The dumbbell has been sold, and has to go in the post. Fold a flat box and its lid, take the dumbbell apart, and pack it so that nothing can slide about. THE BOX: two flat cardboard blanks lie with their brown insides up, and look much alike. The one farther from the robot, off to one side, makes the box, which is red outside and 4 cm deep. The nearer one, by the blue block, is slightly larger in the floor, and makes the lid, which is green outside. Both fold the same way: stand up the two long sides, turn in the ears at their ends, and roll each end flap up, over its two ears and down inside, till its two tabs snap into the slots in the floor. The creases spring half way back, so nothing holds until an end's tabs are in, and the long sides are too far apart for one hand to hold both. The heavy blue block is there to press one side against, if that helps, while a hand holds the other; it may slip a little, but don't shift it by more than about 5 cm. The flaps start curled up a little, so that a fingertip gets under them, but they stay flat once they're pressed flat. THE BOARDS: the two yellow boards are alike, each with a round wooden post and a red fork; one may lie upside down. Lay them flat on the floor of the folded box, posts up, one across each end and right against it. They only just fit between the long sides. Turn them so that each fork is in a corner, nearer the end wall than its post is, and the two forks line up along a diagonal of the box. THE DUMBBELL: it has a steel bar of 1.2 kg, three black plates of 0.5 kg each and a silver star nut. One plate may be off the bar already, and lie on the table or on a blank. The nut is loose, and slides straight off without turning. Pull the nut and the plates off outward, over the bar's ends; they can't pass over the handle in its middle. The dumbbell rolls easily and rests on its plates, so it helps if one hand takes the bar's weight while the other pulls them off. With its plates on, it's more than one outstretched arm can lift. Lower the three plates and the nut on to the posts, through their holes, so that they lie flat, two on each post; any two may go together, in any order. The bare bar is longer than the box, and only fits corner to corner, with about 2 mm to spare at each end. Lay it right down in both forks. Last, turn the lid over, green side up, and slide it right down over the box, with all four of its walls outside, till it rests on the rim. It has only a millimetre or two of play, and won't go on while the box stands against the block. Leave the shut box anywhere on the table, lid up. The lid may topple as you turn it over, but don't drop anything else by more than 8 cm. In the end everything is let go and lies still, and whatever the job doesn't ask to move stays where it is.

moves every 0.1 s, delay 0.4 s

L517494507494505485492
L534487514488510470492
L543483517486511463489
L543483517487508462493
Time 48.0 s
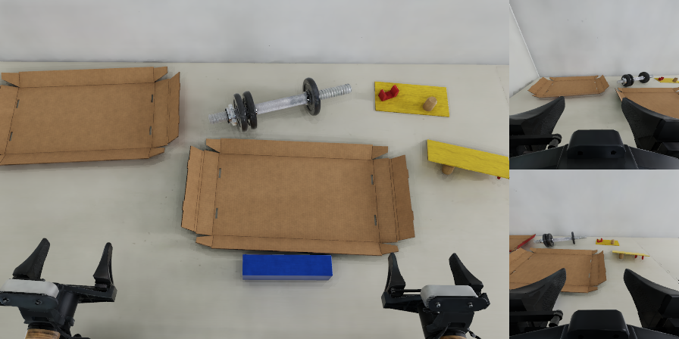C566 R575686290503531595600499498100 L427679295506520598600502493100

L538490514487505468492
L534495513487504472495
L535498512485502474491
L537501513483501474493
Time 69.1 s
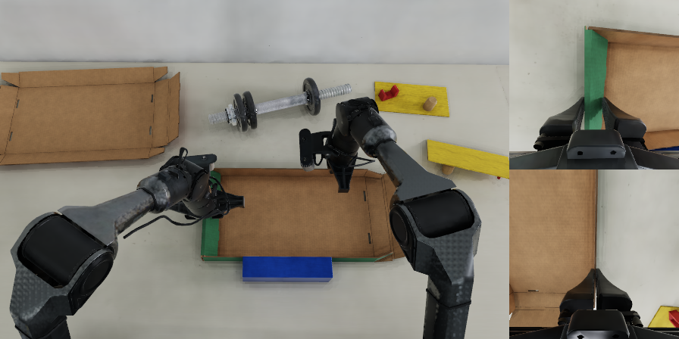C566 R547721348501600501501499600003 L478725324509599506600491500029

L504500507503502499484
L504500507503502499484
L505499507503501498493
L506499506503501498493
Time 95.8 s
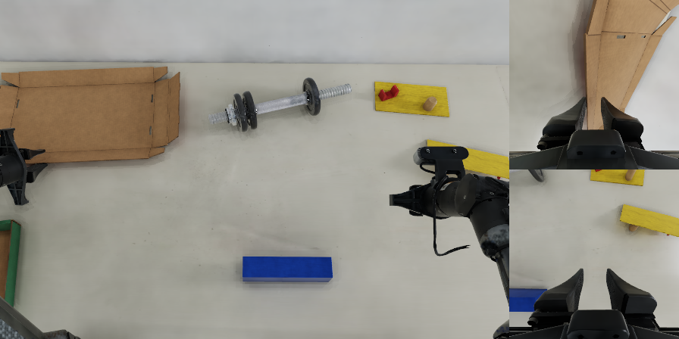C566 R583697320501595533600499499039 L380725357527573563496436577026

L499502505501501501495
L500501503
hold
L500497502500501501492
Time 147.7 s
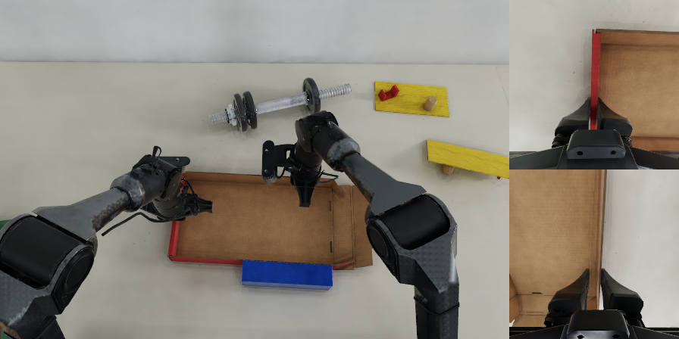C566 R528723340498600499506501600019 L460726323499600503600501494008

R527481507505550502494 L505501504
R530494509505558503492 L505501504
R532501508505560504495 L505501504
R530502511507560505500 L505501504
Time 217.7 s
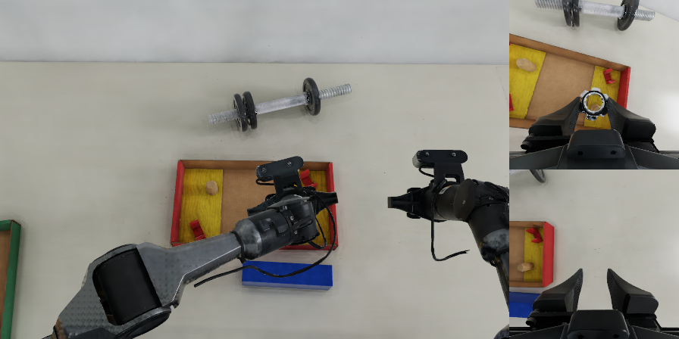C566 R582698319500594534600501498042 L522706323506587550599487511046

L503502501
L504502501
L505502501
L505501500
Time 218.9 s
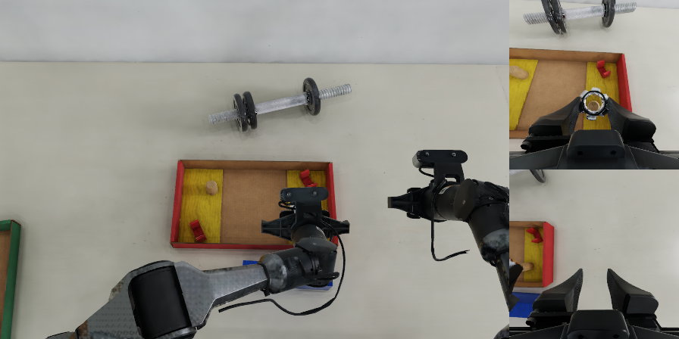C566 R582698319500594534600501498042 L526713321501579561600500499046

L502506494
L500505495
L499504497
L498503499
L498503499
L498503499
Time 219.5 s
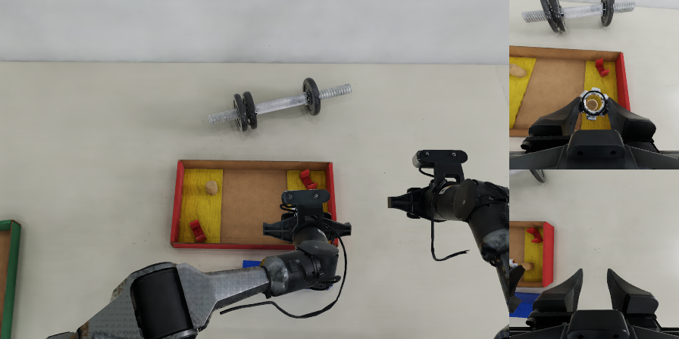C566 R582698319500594534600501498042 L527714319501579562600499499046

L498503499
L498503499
L498503499
hold
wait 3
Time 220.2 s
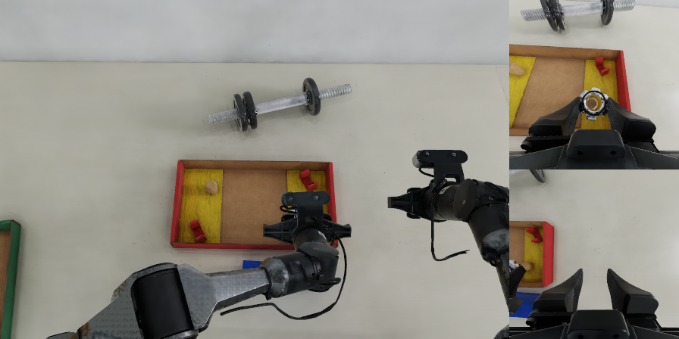C566 R582698319500594534600501498042 L527714319501579561600499499046

L498500500
L496500500
L497502500
L499502501
L500502502
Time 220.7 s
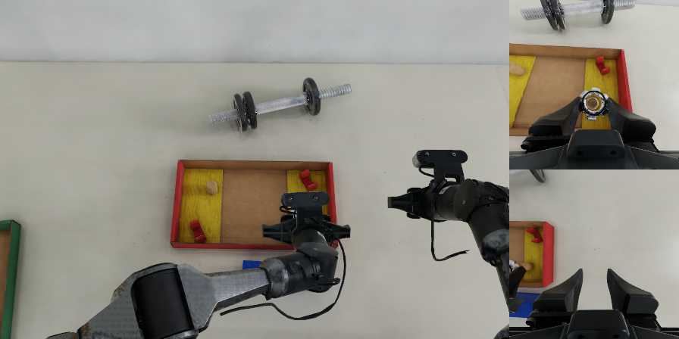C566 R582698319500594534600501498042 L526715319501579561600499499046

L500504502
L499508501
L499511501
L499513502
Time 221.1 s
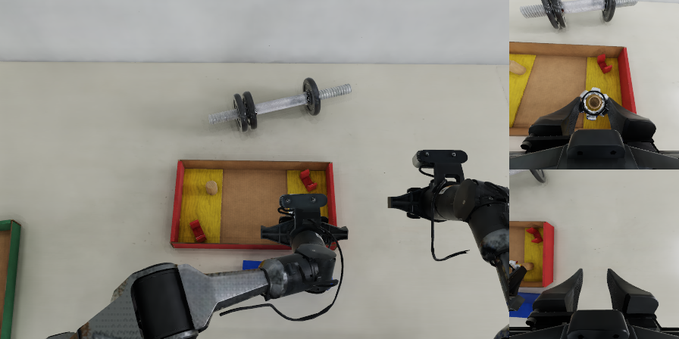C566 R582698319500594534600501498042 L526716319501579561600500499046

L499512502
L499511502
L499507502
L498508501
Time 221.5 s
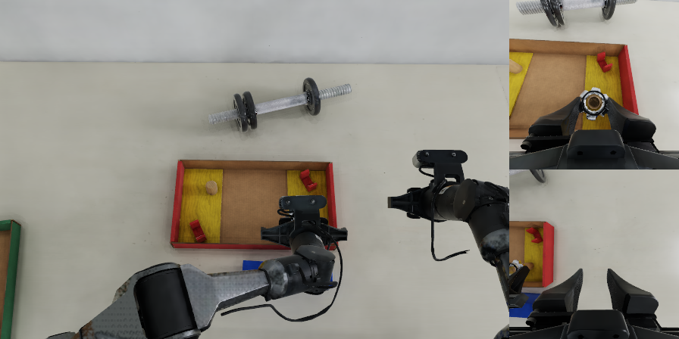C566 R582698319500594534600501498042 L526719319502579561600499499046

L498509501
L498510501
L498510501
L498507501
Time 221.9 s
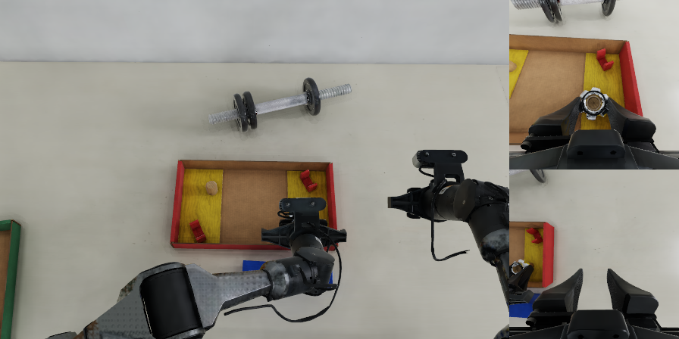C566 R582698319500594534600501498042 L526721319502579562600499498046

L498503501
L498501502
L498500502
L498500501
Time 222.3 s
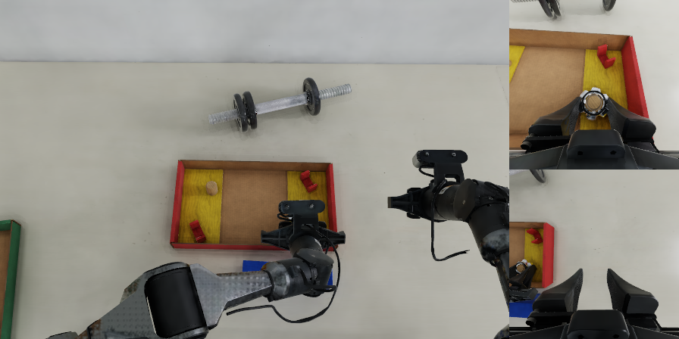C566 R582698319500594534600501498042 L526724319502579561600499498046

L498500502
L498500502
L498500501
hold
L499500501500500499531
L499500501500500499531
L500485498500500499526
L500469495500500499507
L497456494499501500500
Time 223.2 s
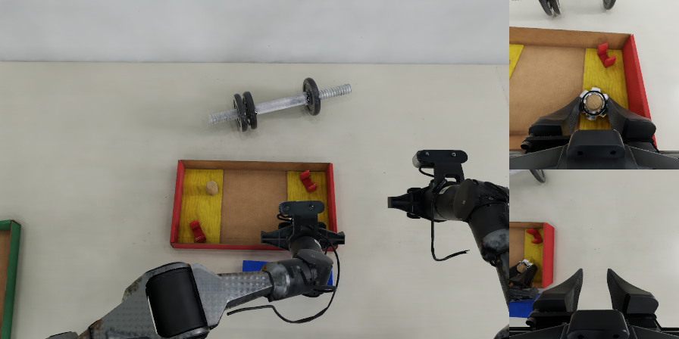C566 R582698319500594534600501498042 L526725319502579561600499498048

L492452493498501502500
L474462494494503506500
L457473496491506509500
R486503516500506507500 L443485498488508511493
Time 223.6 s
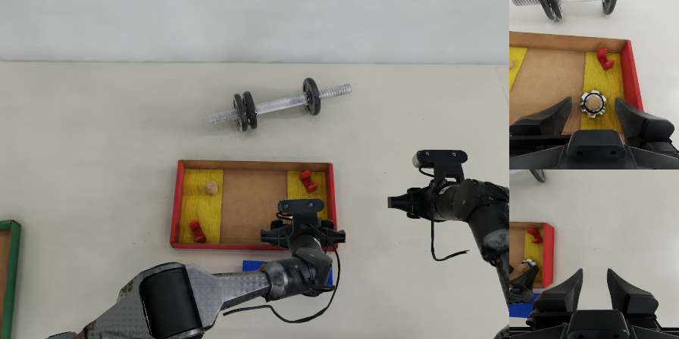C566 R582698319500594534600501498042 L526720318503579562600498499075

R473506532501512515500 L434493501486508512493
R462509543501516522500 L435496500486508510492
R457512548501518524500 L438495499486508507500
R456511550501519524506 L440495499487507504494
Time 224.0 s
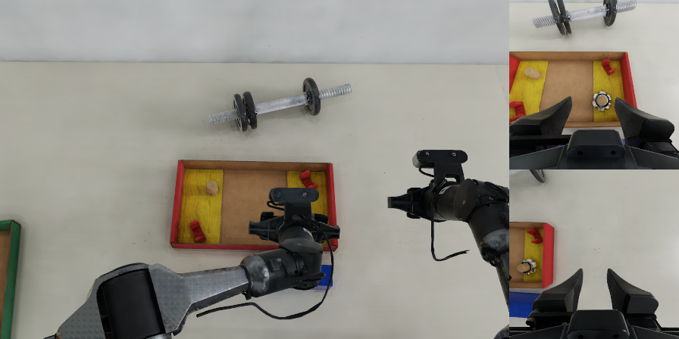C566 R582698320500594534600501498042 L517708317501582557600503494074

R456511550501520524506 L440495500488506502500
R457511550501520524505 L440494500489505500495
R458511550500520524500 L440494501490504498500
R458510550500520524500 L441494501492502496494
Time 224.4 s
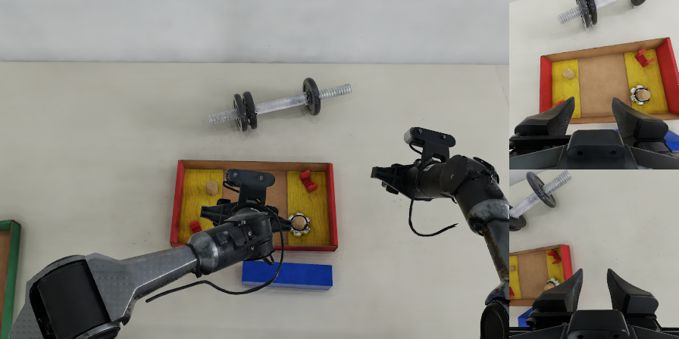C566 R572700333486592536596522481043 L494705319493589545598514486065

R458510549499520524500 L442494501494501495495
R457510549498520524506 L442494501496500494494
R457511549498520524506 L442493502497499494500
R458511548498521524506 L442493503499497494494
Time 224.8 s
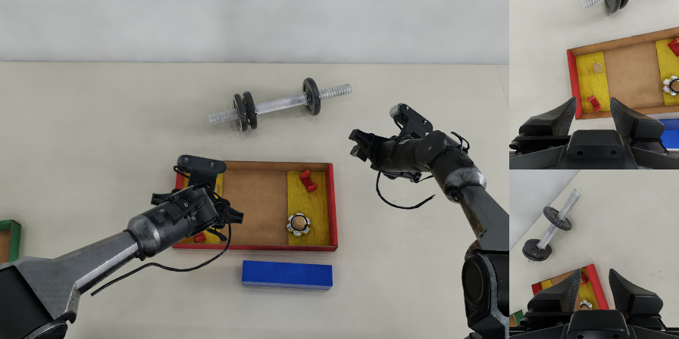C566 R559703349471586542580546461049 L472703320493594533597514482058

R458511548497521524500 L442492503501495493500
R458510548497520524500 L441492504503494494494
R459510548497520524500 L441492504505494494500
R472509531498513516500 L441492505507494495495
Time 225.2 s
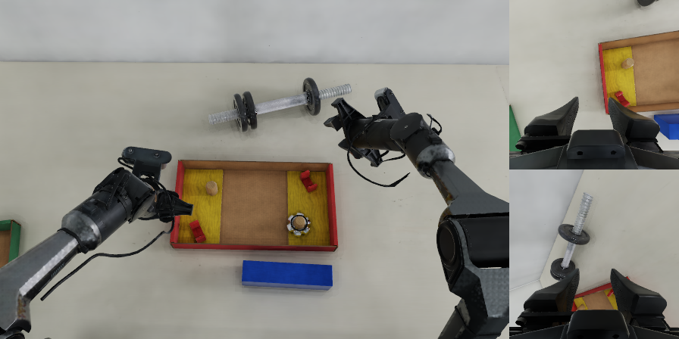C566 R545706365460577549555563445055 L450701321496596528598508484051

R486507515498508508500 L441491505508493496500
R495506504499503503500 L463493505506496497500
R499504502 L484496505504499498500
R499505502 L499497504
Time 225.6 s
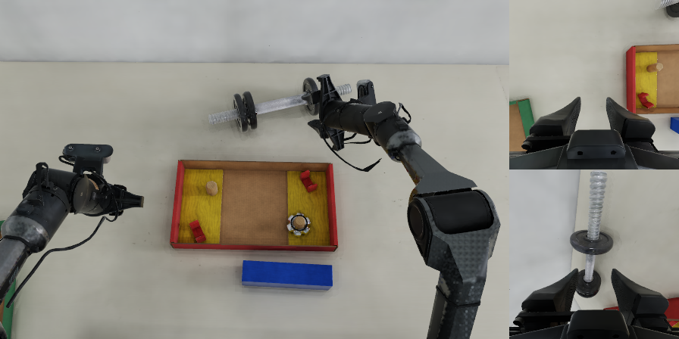C566 R533708381453567557524572435057 L428699322499596530600503493044

R499506501 L502497504
R499505501 L502498504
R499503500 L502498504
L502498504
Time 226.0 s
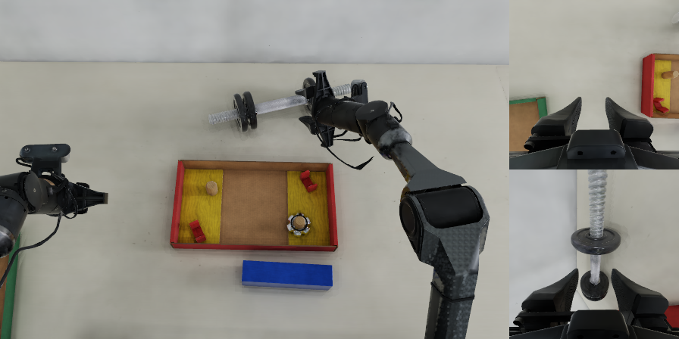C566 R530709383452565558517573434057 L416698323500594533600501499042

L501498503
L500499502
hold
hold
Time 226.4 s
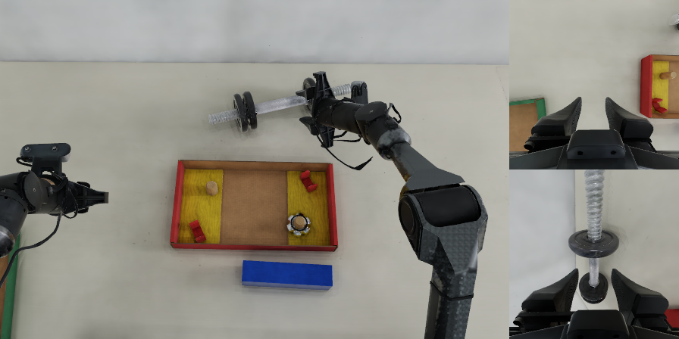C566 R530710384452565559517572433057 L416697323501594534600500498042

hold
hold
R494507507
R489512513
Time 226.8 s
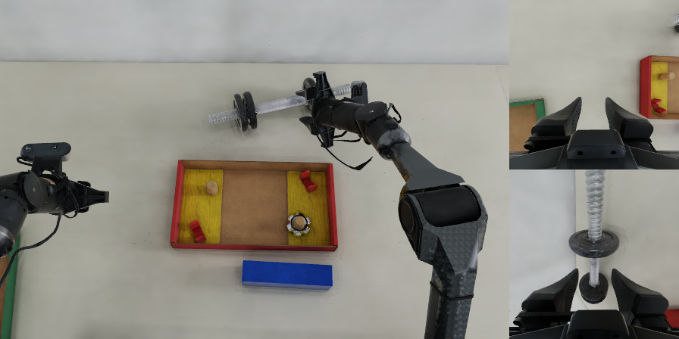C566 R530710384452565559517573433057 L416697324501594535600500498042

R489511512
R489511510
R491509509
R492508509
R493508508
R495506505
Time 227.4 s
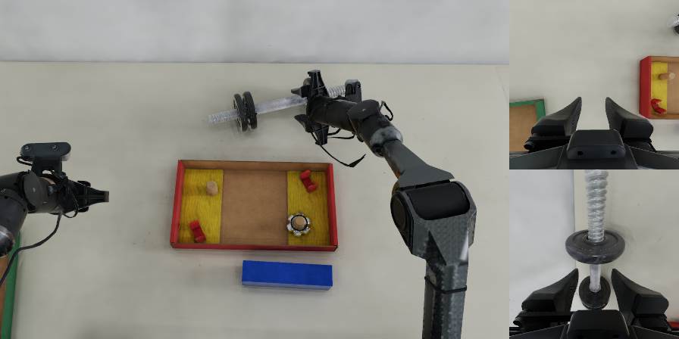C566 R527713387452565559517573433057 L416697324501594535600500498042

R496505504
R496505505
R496505506
R496505505
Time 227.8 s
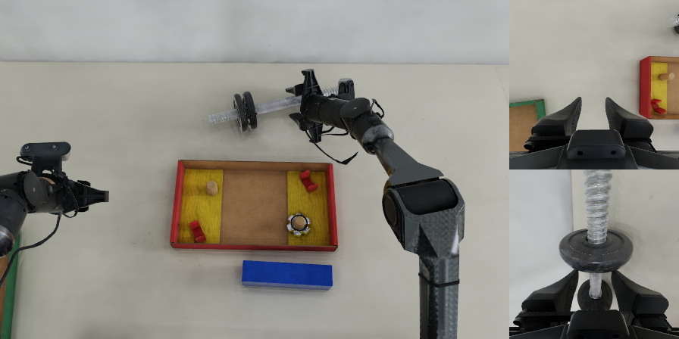C566 R525716390452565559517573433057 L416697324501594535600500498042

R497505504
R498503502
hold
R500500500500500499460
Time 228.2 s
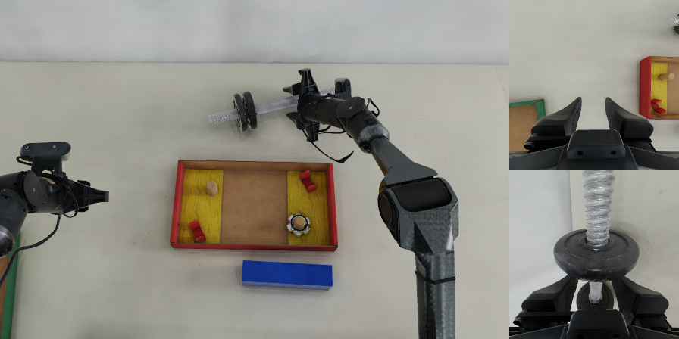C566 R524718392452565559517573433057 L416697324501594535600500498042

R500499500500500499460
R500499500500500499460
R500499500500500500476
R500499501500500500476
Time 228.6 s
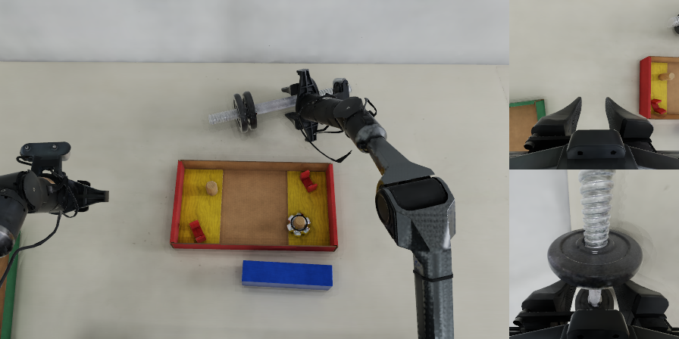C566 R523719392452565559517572433050 L416697324501594535600500498042

R500499500500500500476
hold
hold
hold
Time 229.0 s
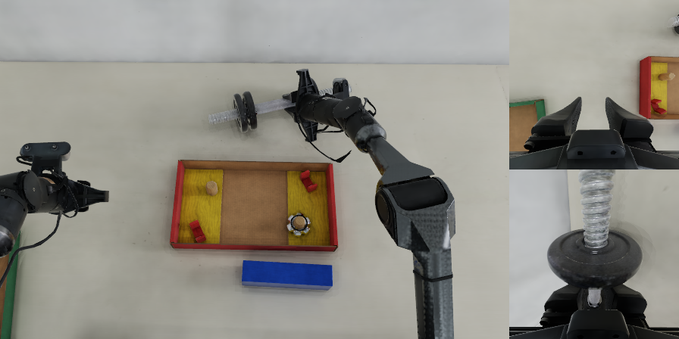C566 R523719392452566558517572433024 L416697324501594535600500498042

hold
R499492502501500500490 L520502512500495495500
R498484504503499501490 L539505524501490490500
R499485503 L554507533501485486500
R499486503 L559508536501482484500
R498486498499502500490 L560508537501480483506
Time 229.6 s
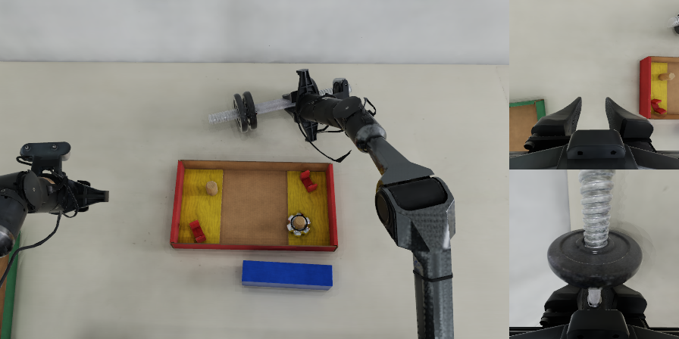C566 R523719392453566558517572433025 L417697324501594535600499498042

R498487494495506500490 L561507537501479482506
R499487491492510501490 L561507536500478481505
R499487489492511501490 L561507536500477481500
R499487488492512501490 L561507535499477480500
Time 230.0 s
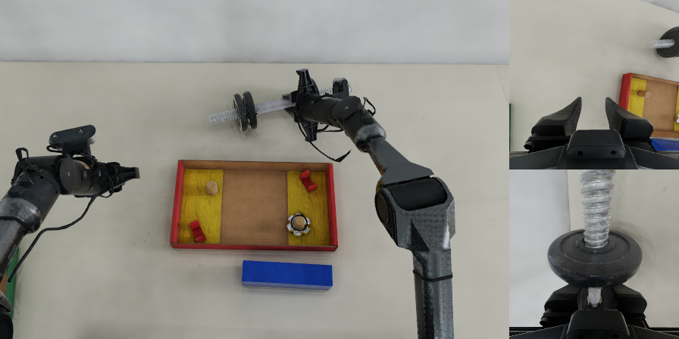C566 R523719392453566558517572433025 L433699334509593537598486513043

R499487488493513501490 L561507535499476480500
R498487487494514501490 L561506535498476479505
R498487487495515502490 L561506535498475478505
R498488490497513502490 L560506535498475477505
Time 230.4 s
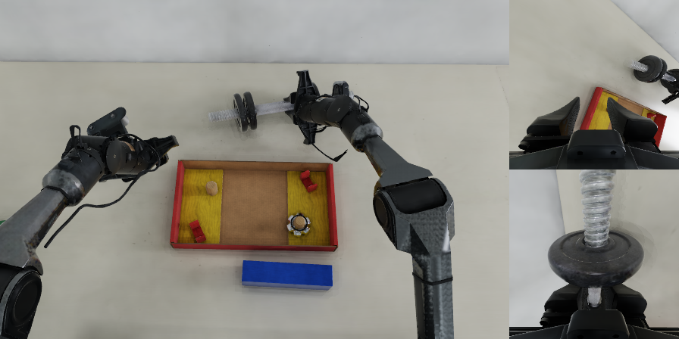C566 R524719390460572556512565425025 L452702346518590540588467535048

R497490491498511502490 L560506535498475476500
R497489496500507501490 L561505535497475475500
R497489498501504501490 L561505535497475474500
R497489500 L561504534496476472505
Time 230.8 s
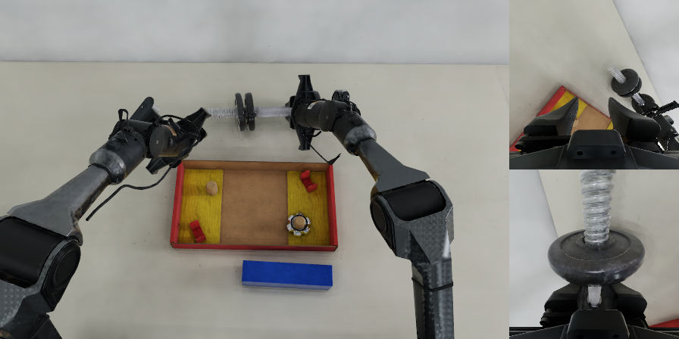C566 R524719385469578555501558418025 L472705358526586544566451557053

R497489500 L561504534496476472505
R497488500 L541503521497484481500
R497489501 L523501509498491489500
R497489501 L508500501500498497500
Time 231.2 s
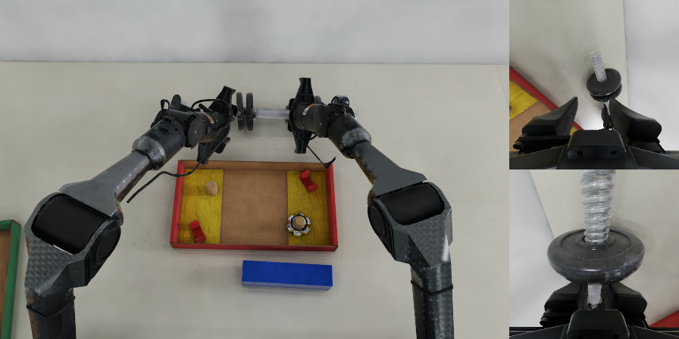C566 R524720384474579555495556417024 L491707370535579551532439573056

R498490501 L503499500
R498490501 L503499499
R498491502 L503499499
R498491503 L503499498
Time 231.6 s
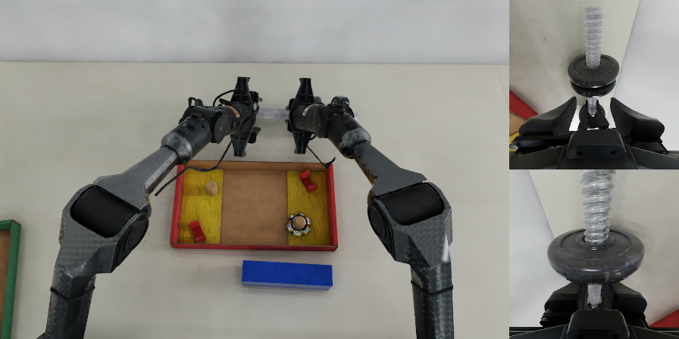C566 R524720383474580555495555417024 L504709377541573555505438579059

R498492503 L503500498
R498492503 L502500499
R499493503
R499493503
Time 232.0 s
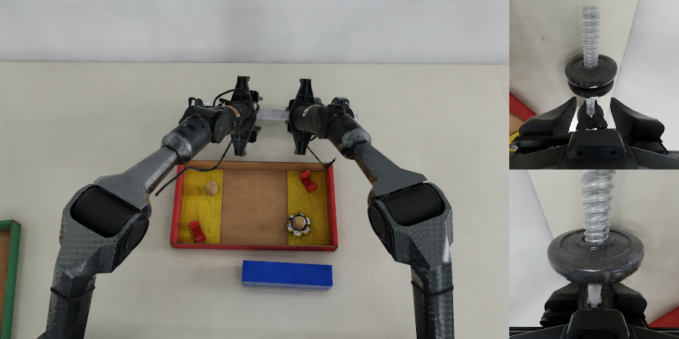C566 R524720383474580554495555417024 L504709377541573555505438578059

R499494503
R499494503
R499494503
R499494502
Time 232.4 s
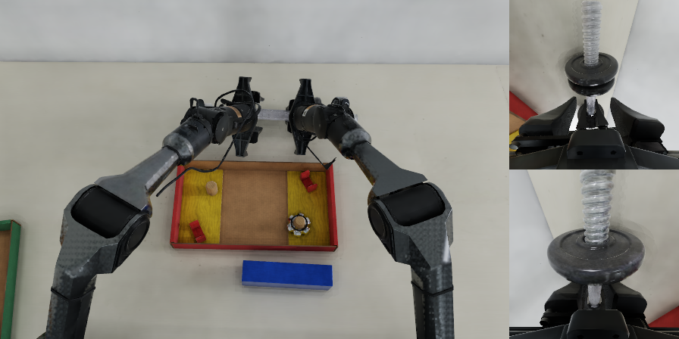C566 R524720383474580554495555417024 L505709377541573555505438578059

R499494502
R499495502
R499495502
R499495502
R499496502
R499496502
R499496502
R499496502
R499497502
R500497502
R500497502
R499497502
R499497501
R500497501
R500498502
R500498501
R499497501
R500498501
R500498501
R500498501
R500498501
R500498501
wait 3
L508508505
L515515509
L515515508
L516515506
L515512506
L514511506
L512510504
L510509502
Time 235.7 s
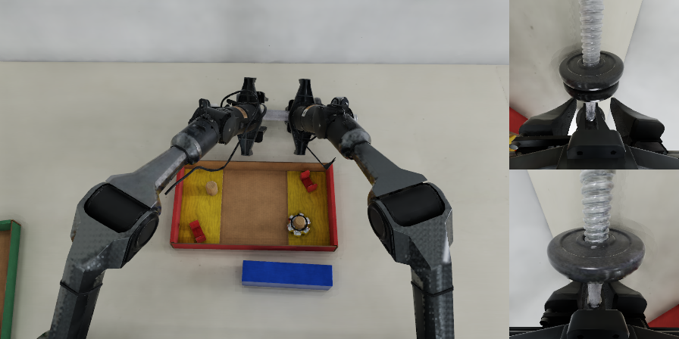C566 R524719382474580554495555417024 L508713380541572555504438578059

L508507501
L507507501
L506507502
L506507502
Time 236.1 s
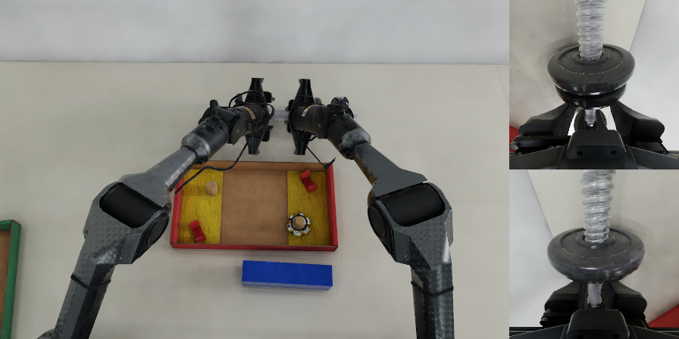C566 R524719382474580554495555417024 L512716382541572556504437577059

L505507502
L504505500
L503503498
L503501498499500500460
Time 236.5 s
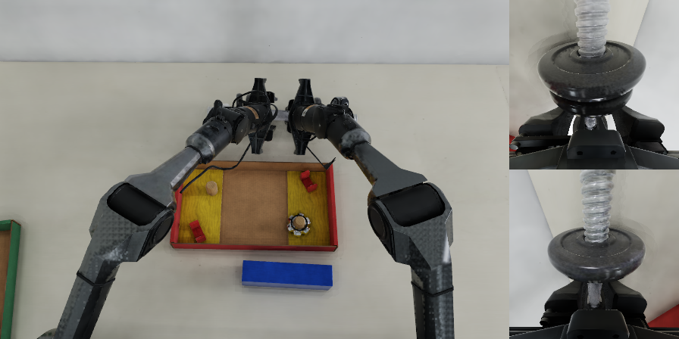C566 R524719382474580554495555417024 L513718384541572556504437578059

L503501497499500500460
L503500497499500500460
L502499499499500500474
L502498500500500500477
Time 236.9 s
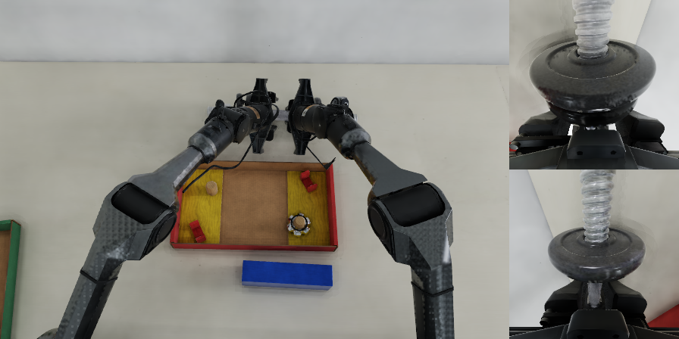C566 R524719382474580554495555417024 L514720385541572556504437578052

L502498500500500500477
L502498500500500499477
L502498500
L502499500
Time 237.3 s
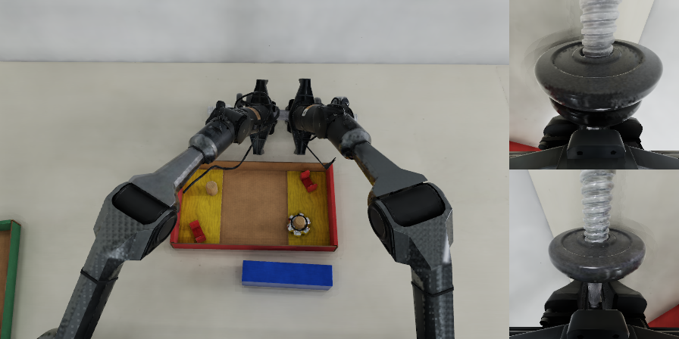C566 R524719383474580554495555417024 L514720384541573555505438578024

L501499500
L501499500
hold
L501499500
L501499500
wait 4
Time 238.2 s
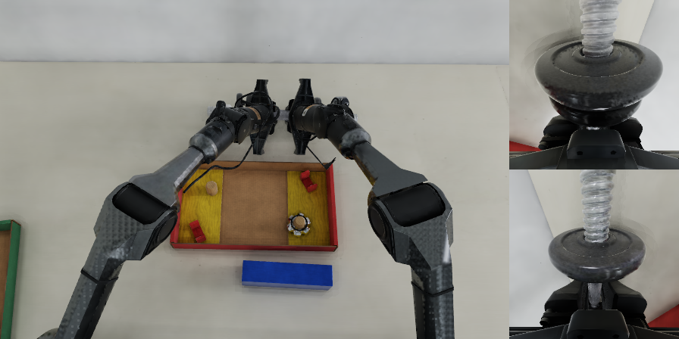C566 R524719383474580554495555417024 L514720384541573555505438579024

R501507499499500500490 L502490501502500499490
R501513497498500499490 L503482503503500498490
R501512497 L503483503503500498490
R501511497 L502484503
R501511497498500499536 L503484502
R501511497498500499536 L503484502
R501512497498499499529 L503484503
R503523494495499498509 L503483503503500499490
R504527492494499498500 L503484503
R504526492494500498500 L503485502
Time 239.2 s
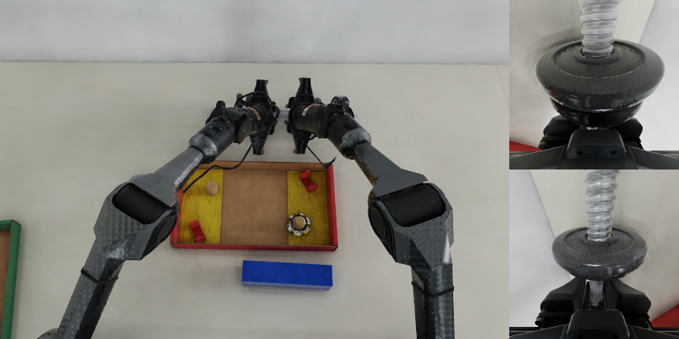C566 R523717383473579556494557418040 L514721384541573555505439579024

R503524492494500498500 L503486502
R503523492494500498500 L503486502
R503522493495500498500 L503487502
R506510485495499498500 L503487502
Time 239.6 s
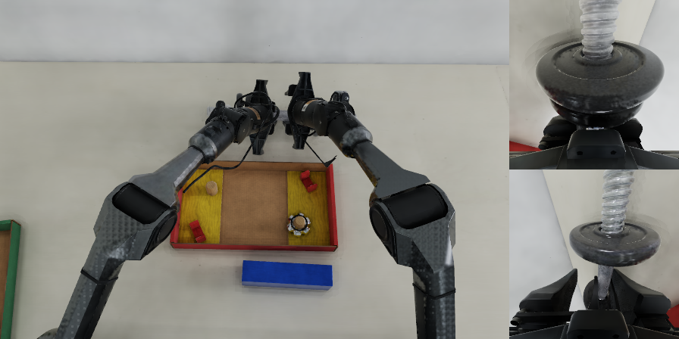C566 R523714384472577558494559419060 L514721384541573555505439579024

R510498477495499498500 L503488503503501499490
R513487472495499498500 L502488505503500498490
R514478471496499499500 L502489506503500498490
R525482475494496501510 L501489506503500498490
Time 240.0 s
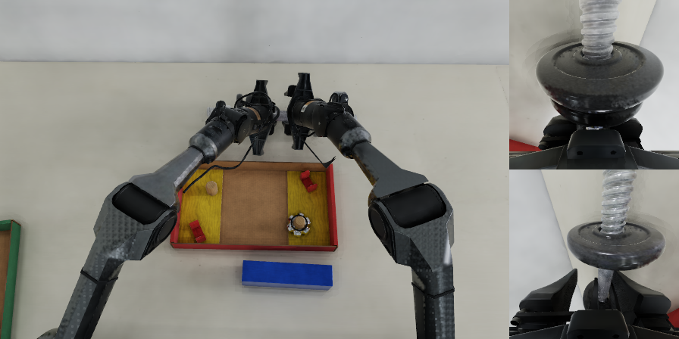C566 R523716385472576558494559420060 L514721383540574554505439579024

R535490477490493502510 L501490506503500498490
R544503482489489507520 L501490506503500498490
R546511485489485512516 L501491505503500498490
R543515487495484518523 L500491505503499498490
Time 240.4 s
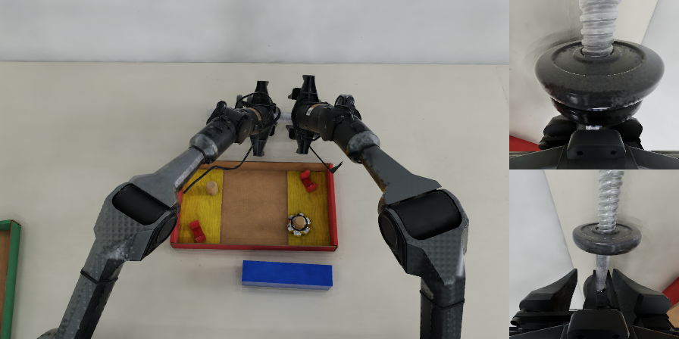C566 R525709379472576558494559420062 L514721383540574553505440580024

R540516488500484522516 L500492505503499498490
R529517490501489515508 L499492506
R511513488499492510500 L499493505
R493508486496493506500 L499493505
